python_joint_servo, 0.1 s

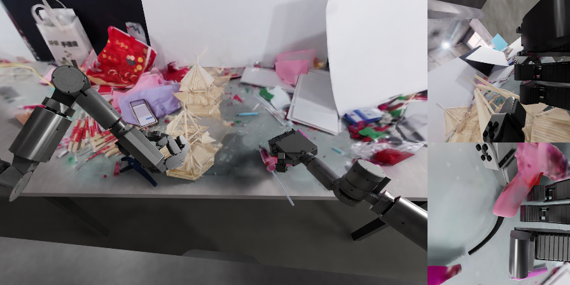R joints -77 76 -138 87 132 21 56, 546 -208 17, 1 1 -100, -100 5 -1, 23, tips -60 -75 128, -67 -110 133, -36 -112 120, -6 -90 64. L joints -136 -66 -65 81 -89 -110 -11, 443 160 224, 90 -38 -19, -43 -85 -32, 1, tips -58 99 109, -54 108 107, -27 120 112, -11 105 33. Torso joints 0. Base. Head 5 50. Camera 61 6 679, 64 7 -77, 9 -100 -1
right.servo_j([-1.349, 1.334, -2.404, 1.527, 2.303, 0.358, 0.970])
right.gripper.move(0.023)
right.move_thumb(-0.060, -0.075, 0.128)
right.move_index(-0.067, -0.110, 0.133)
right.move_middle(-0.036, -0.112, 0.120)
right.move_ring(-0.006, -0.090, 0.064)
left.servo_j([-2.381, -1.151, -1.132, 1.417, -1.548, -1.921, -0.196])
left.gripper.move(0.001)
left.move_thumb(-0.058, 0.099, 0.109)
left.move_index(-0.054, 0.108, 0.107)
left.move_middle(-0.027, 0.120, 0.112)
left.move_ring(-0.011, 0.105, 0.033)
torso.move(0.000)
base.move(0.000, 0.000, 0.000)
head.move(0.088, 0.873)

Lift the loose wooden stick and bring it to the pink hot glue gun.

right.servo_j([-1.349, 1.334, -2.405, 1.527, 2.304, 0.358, 0.967])
right.gripper.move(0.026)
right.move_thumb(-0.059, -0.074, 0.130)
right.move_middle(-0.038, -0.117, 0.124)
left.gripper.move(0.000)
left.move_index(-0.054, 0.107, 0.107)
left.move_ring(-0.011, 0.105, 0.032)
head.move(0.087, 0.871)
